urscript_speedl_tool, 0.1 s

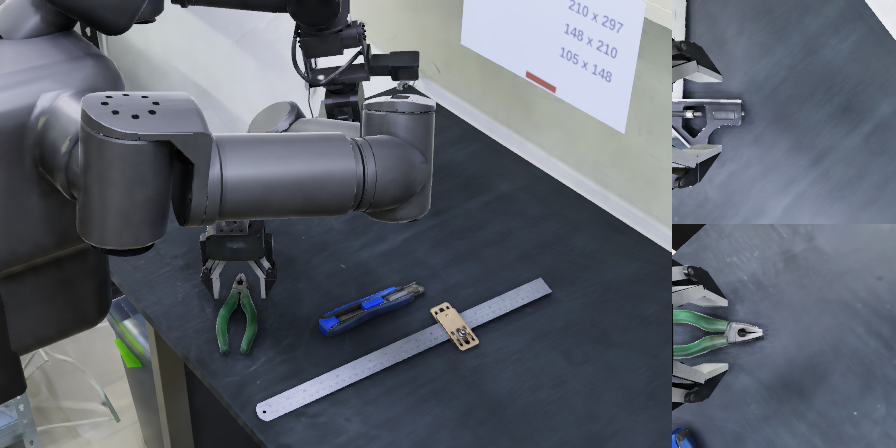R -138 995 1137, 0 100 0, 100 0 0, 62. L 31 953 1433, 18 98 -1, -8 1 -100, 66. Camera 1020, 0 61 79, 100 0 0

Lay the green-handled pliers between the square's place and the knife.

speedl(in_tool([-0.008, 0.000, 0.019, -0.02, -0.03, -0.08]), a=5) # right
rq_move(202) # right
speedl(in_tool([0.000, 0.000, 0.000, 0.00, 0.00, 0.00]), a=5) # left
rq_move(95) # left
